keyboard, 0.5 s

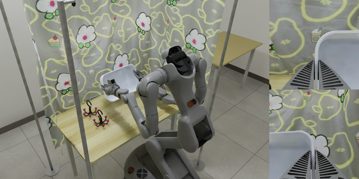R 5 1061 1843, -66 -26 70, 72 4 69, 10. L -258 1072 1621, -56 28 78, 80 -3 60, 9. Camera 1286, 0 56 83, 100 0 0

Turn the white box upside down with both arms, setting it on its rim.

R> f8 k16 q1 l18 x2 L> a1 r7 i18 j15 x9
